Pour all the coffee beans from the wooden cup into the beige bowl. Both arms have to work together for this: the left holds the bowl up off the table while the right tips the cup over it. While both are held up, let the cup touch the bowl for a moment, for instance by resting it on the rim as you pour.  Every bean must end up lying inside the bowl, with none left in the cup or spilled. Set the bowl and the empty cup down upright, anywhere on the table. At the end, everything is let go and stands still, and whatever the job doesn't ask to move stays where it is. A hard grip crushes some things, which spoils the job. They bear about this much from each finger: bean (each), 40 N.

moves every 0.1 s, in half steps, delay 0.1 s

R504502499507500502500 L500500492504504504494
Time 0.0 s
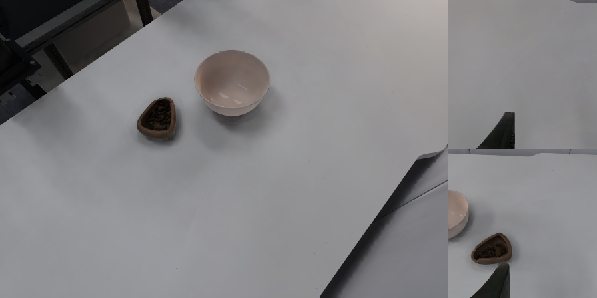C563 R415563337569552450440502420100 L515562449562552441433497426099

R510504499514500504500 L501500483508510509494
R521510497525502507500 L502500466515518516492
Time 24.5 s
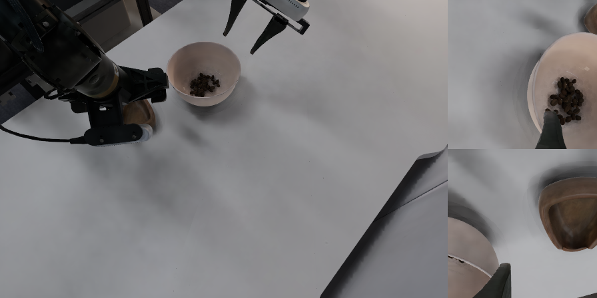C563 R459613333500591542401505489098 L508600354448578465416461538049

R488492511 L508492506
R488492511 L508492506
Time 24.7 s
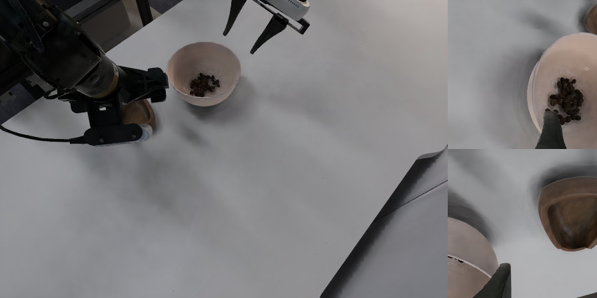C563 R458613333500591542401505489098 L509600354448578465416461538049

R490494509 L507494505
R494496505 L506496500
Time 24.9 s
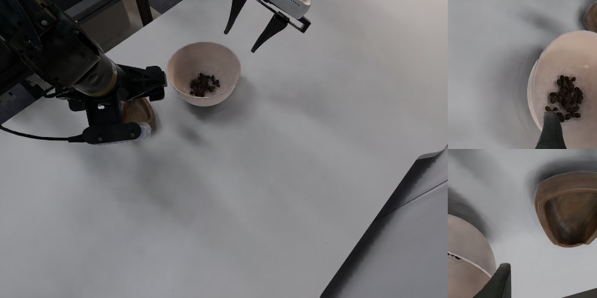C563 R457612334499590543401504489098 L509600355448578465416462539049

R496498501
hold
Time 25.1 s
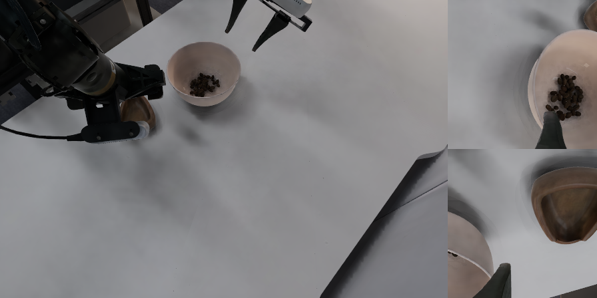C563 R457612334498590544401504488098 L509600355448578466416462539049

hold
hold
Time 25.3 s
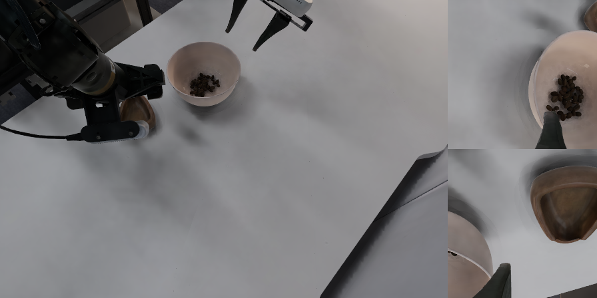C563 R457612335498590544401504488098 L510599355448578465416462539049

hold
hold
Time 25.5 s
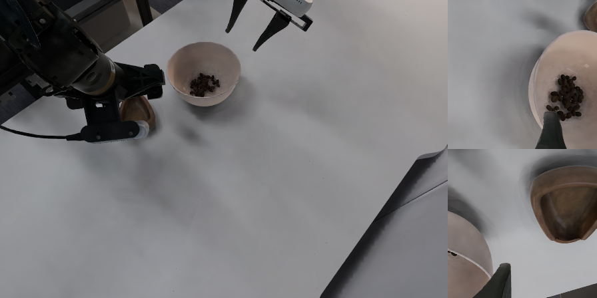C563 R457612335498590544401504488098 L510599355448578465416462539049

hold
hold
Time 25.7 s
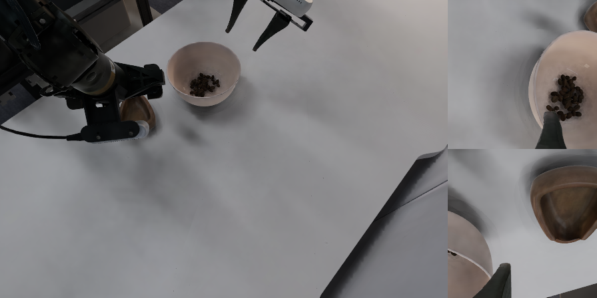C563 R457612335498590544401504488098 L510599355448578465416462539049

hold
hold
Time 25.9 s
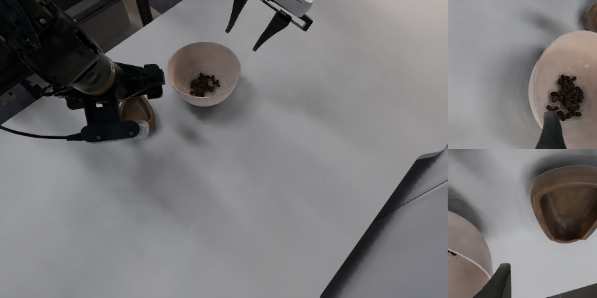C563 R457612335498590544401504488098 L510599355449578465416462539049

hold
hold
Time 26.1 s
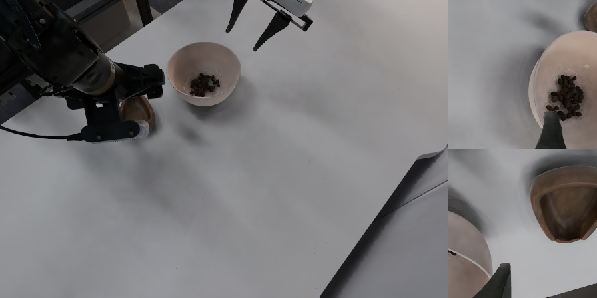C563 R457612335498590544401504488098 L510599355449578465416462539049

hold
hold
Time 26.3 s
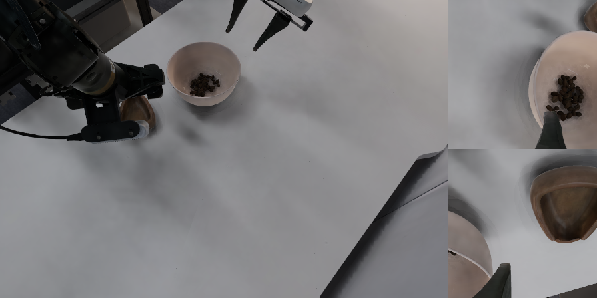C563 R457612335498590544401504488098 L510599355449578465416462539049

done
